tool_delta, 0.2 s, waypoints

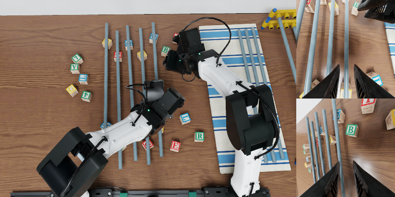R 75 845 460, -43 82 39, 88 47 -1, 31. L 31 845 305, 7 81 58, 99 -12 5, 31. Camera 925, 0 94 35, 100 0 0

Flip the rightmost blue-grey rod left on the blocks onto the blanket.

R507481505503502498501 L500500500
